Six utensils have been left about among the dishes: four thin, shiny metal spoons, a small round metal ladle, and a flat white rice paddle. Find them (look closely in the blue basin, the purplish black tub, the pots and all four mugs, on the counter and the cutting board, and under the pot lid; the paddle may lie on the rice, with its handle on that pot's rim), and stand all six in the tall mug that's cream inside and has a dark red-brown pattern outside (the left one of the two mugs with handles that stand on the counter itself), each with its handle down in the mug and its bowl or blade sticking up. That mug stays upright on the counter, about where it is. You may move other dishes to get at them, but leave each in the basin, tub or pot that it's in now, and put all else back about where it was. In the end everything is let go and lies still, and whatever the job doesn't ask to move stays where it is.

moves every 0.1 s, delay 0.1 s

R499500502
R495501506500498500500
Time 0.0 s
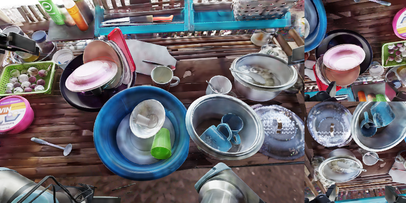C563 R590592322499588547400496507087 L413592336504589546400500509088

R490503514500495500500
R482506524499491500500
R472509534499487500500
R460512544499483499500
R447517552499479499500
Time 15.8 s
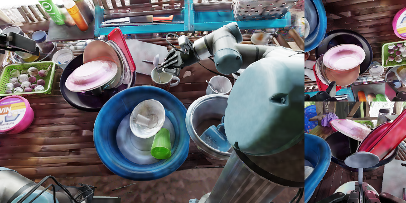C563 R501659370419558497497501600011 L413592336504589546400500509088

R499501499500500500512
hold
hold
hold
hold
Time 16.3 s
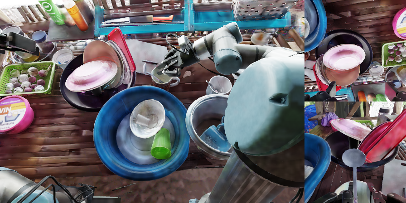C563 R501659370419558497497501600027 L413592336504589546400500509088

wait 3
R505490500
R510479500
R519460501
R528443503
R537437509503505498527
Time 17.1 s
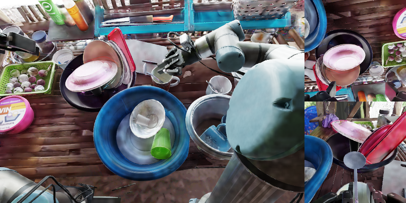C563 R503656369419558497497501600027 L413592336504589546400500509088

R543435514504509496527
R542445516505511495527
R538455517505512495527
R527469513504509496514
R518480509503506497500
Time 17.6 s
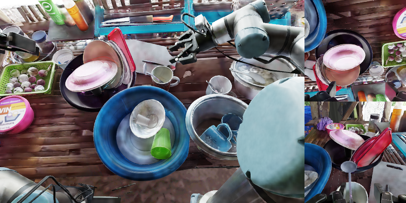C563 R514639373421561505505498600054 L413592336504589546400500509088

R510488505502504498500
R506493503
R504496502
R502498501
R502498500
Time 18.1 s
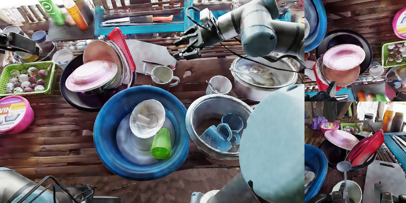C563 R517635374422562510509496599054 L413592336504589546400500509088

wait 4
R502506503499500499500
R503524510497501494500
R504549521494504488500
R506576534492507482500
R508598545491510476500
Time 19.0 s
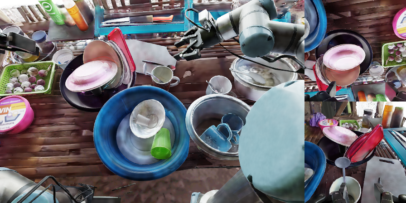C563 R518640376425566510511498599054 L413592336504589546400500509088

R509610552492513473500
R509612553493515473500
R508601549496516476500
R506579539497514481500
R504553526499510488500
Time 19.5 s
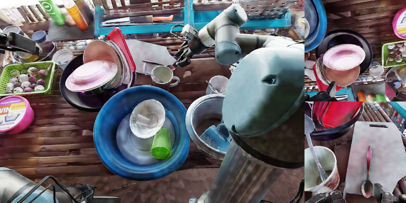C563 R521671390446583512523502597054 L413592336504589546400500509088

R502532516500506493500
R500517508500503496500
R499509504
R499505502
R499503501
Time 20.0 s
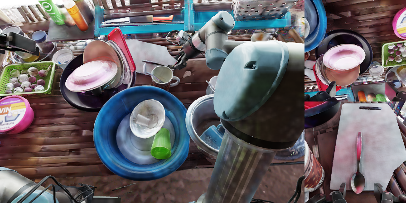C563 R522681395454588514530500595054 L413592336504589546400500509088

R499502501
hold
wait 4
R496504501500501500500
R492508501500502499500
R488513501499503499500
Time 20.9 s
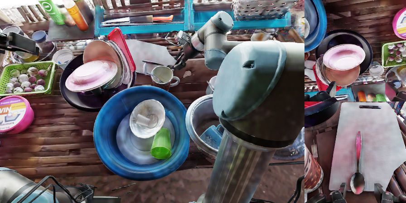C563 R522682396454588514530500595054 L413592336504589546400500509088

R488514501499504498500
R488517501499503499500
R488519502
R489520502
R492515501
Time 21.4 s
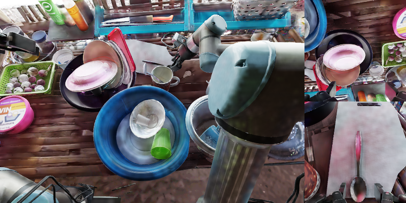C563 R518686396456588515533500594054 L413592336504589546400500509088

R495510501
R497505501500500499460
R499503500500500499460
R500501500500500500460
hold
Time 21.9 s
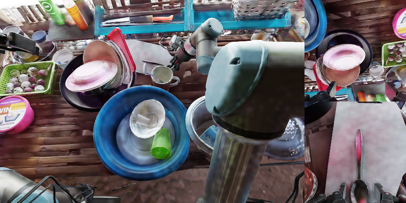C563 R516689397456589515533500594048 L413592336504589546400500509088

R500500500500500500460
R500500500500500500468
R500500500500500500468
R500500500500500500468
hold
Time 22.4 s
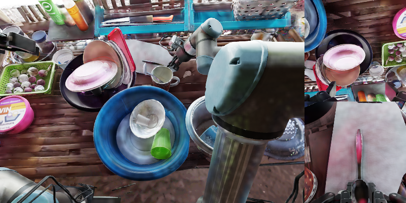C563 R516689397456589515533500594032 L413592336504589546400500509088

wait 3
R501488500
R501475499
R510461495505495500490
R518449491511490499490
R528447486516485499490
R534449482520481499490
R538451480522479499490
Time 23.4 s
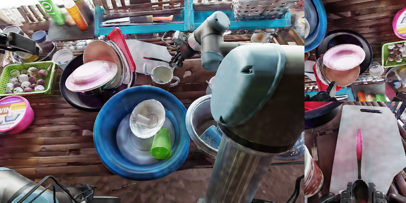C563 R521677394455587519525491597032 L413592336504589546400500509088

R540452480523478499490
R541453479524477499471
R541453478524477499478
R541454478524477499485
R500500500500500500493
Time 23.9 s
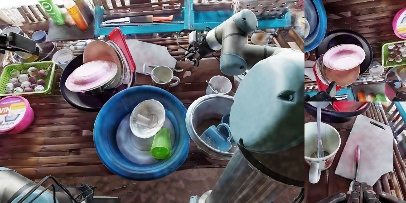C563 R533662388450582529502468595000 L413592336504589546400500509088

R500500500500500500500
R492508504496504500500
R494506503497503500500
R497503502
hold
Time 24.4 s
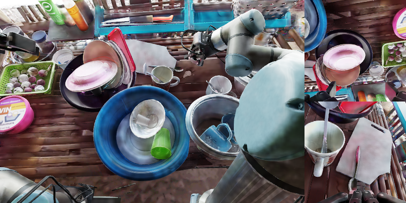C563 R533662388450582529501467594000 L413592336504589546400500509088

hold
hold
hold
R493511506494502500500
R475535516481507500500
R456561523468511499500
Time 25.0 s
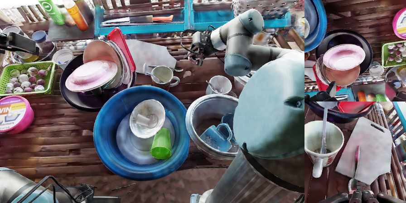C563 R532663389450582528502469595000 L413592336504589546400500509088

R451568523465513498500
R459556517472510498500
R472538510481507498500
R485522504489504499500
R493511501494502500500
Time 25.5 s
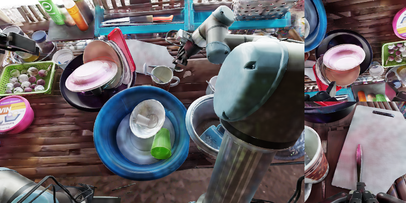C563 R521679395453588509512497599000 L413592336504589546400500509088

R497505500
R499502500
R499501500
hold
hold
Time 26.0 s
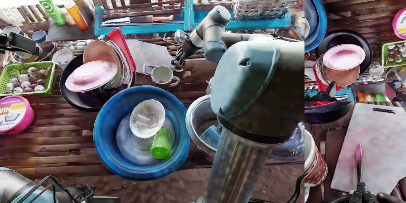C563 R520681396453588506513500599000 L413592336504589546400500509088

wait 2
R497505500500500500526
R494510500500500500526
R491515501500500500526
R491516501501501500526
R490518501500501500513
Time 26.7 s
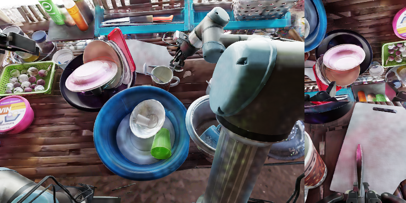C563 R518683396453588506513501599019 L413592336504589546400500509088

R489519501
R489519501
R492515501
R494510500
R497506500500500499474
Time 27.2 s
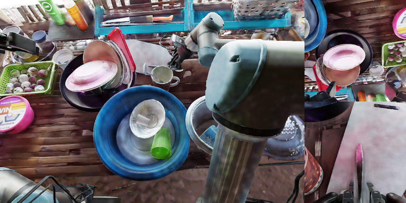C563 R515688396453588506514501599026 L413592336504589546400500509088

R499503500501500499474
R500502500501500499474
hold
R500501500500500500486
R501501499500500500493
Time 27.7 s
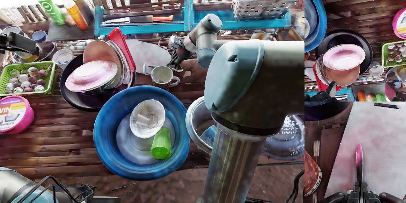C563 R515689396453588507514500599007 L413592336504589546400500509088

R501501499500500500493
R501501499500500500493
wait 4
R501488499
R501476499
R506462492506499502493
R512450488513498504493
R518448481521496506493
R522450476526495507493
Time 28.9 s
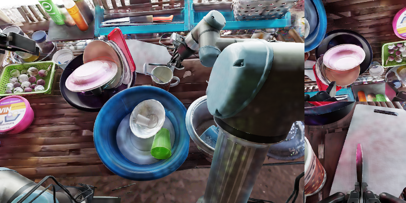C563 R516682395452587510514496599007 L413592336504589546400500509088

R525452472529494508493
R526454470530494508493
R527455469531494509493
R527455468532494509493
R526456469532493508493
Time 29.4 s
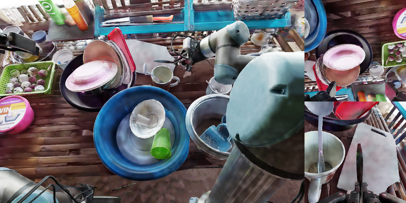C563 R523668387444577531509469595007 L413592336504589546400500509088

R525456470532493507493
R517462475530490503493
R511467479529487500493
R502474485527484495493
R496479490525481492493
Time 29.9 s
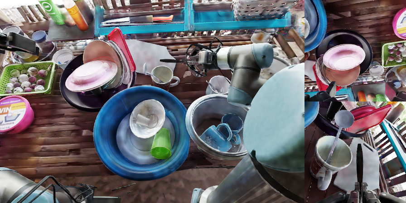C563 R529656379436561547503441581007 L413592336504589546400500509088

R492483493524480490493
R489485495523480488493
R488487496523480488493
R487487497522479487493
R486488497522479487493
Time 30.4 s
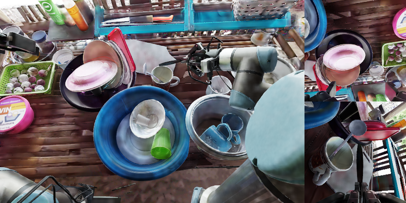C563 R527651376433556549482424562007 L413592336504589546400500509088

R487487497522479487493
R487487498523479487493
R487487497523479487493
R487487497523479487493
R487487497523479487493
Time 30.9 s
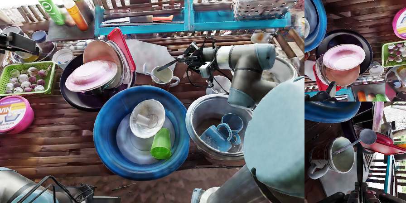C563 R523648376430555546459416537007 L413592336504589546400500509088

R486487497523479487493
R486487498523479487493
R486487498522479487493
R487487498522479487493
R487487497522479487493
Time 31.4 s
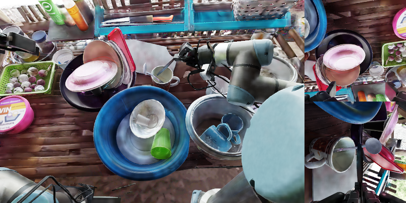C563 R519645375428554543443418507007 L413592336504589546400500509088

R487487497523479487493
R487487497523479487493
R486487497523479487493
R486487497523479487493
R487487497523480487493
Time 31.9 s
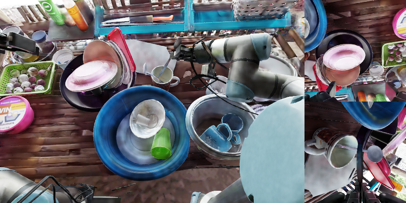C563 R514641374426555539434430472007 L413592336504589546400500509088

R487487498523480487493
R487487498522480486493
R487487498522479486493
R487487497522479486493
R487487497522479487493
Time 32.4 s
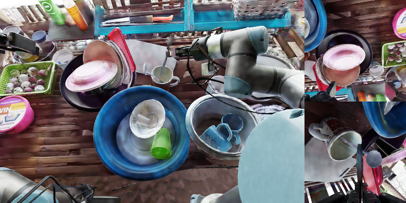C563 R510638373426556536434448446007 L413592336504589546400500509088

R487487497523479487493
R487487497523479487493
R487487497523479487493
R488488497522480487493
R488488498521480487493
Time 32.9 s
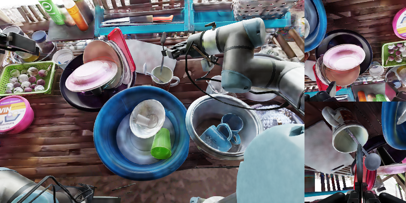C563 R506635372426559533443472423007 L413592336504589546400500509088

R490490498518483489493
R491491498515486491493
R494493499511490494493
R496495499507494496493
R498496500504497498493
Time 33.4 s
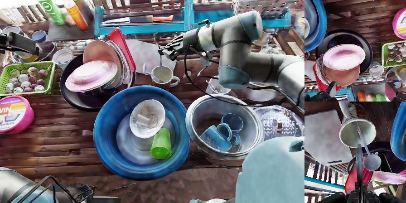C563 R503633372427561531455492411007 L413592336504589546400500509088

R500497500
R500498500
R500498500
R500498500
R500498500
R500498500
R501498500
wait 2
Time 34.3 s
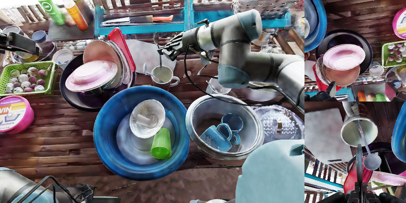C563 R503632372427561532456494410007 L413592336504589546400500509088

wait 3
R501506501
R500512502
R500518502499500499493
R500522502
R500524501
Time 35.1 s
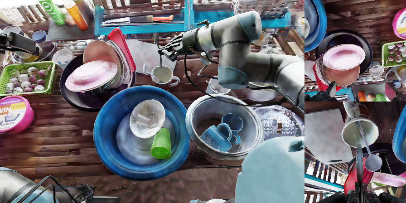C563 R503633372427561532456495410007 L413592336504589546400500509088

R500525501
R500526500
R499527500
R499527500
R499527500
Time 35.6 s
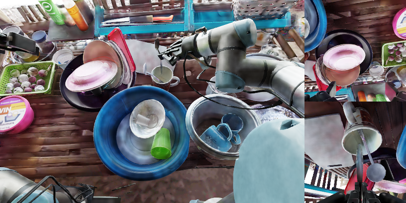C563 R504640373428562531456494410007 L413592336504589546400500509088

R499527500
R499521500
R499521500
R499522499
R499523499
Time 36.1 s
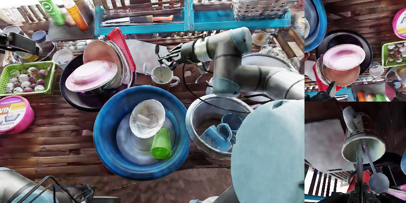C563 R504647373428562532456494410007 L413592336504589546400500509088

R499525499
R499526499
R499527499
R499524499
R499524499
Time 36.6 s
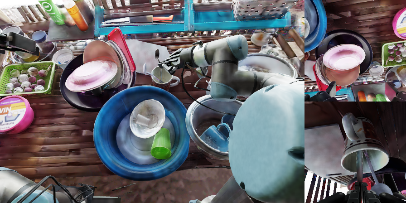C563 R504654373428562532456494410007 L413592336504589546400500509088

R499524499
R499525499
R499520499
R499514499
R499509499499499500521
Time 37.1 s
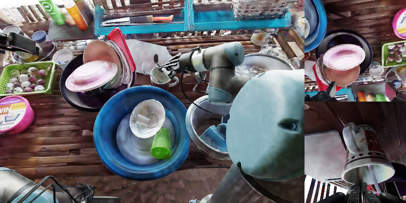C563 R504660373428562532456494410007 L413592336504589546400500509088

R499505499499499500521
R499503499500499500521
R499502500500500500521
R499502500500500500512
hold
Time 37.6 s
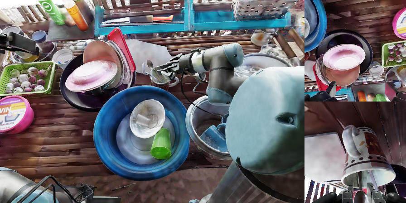C563 R504662373428562531457494410028 L413592336504589546400500509088

hold
hold
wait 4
R503491498
R507481497
R512463495
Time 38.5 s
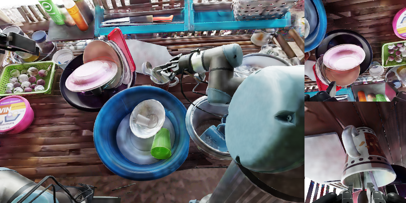C563 R503662372428562531457494410028 L413592336504589546400500509088

R517448493
R512438491500500495500
R506433490500501491500
R500441490500501489500
R495450490499501488500
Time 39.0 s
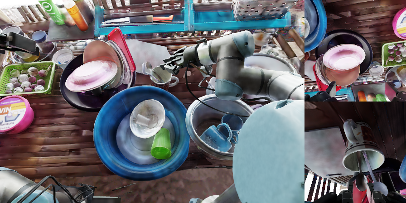C563 R507648370430564531456495410028 L413592336504589546400500509088

R495465493500501491500
R496477495500501494500
R498487498500501497500
R499492499
R500495500
